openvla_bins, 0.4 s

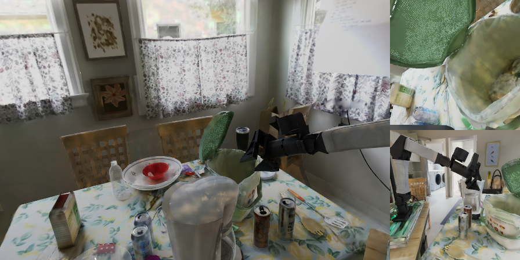R 192 122 797, -58 23 78, 77 46 44, 74. Camera 705, -6 -94 -35

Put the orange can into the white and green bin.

141 159 118 141 129 90 254
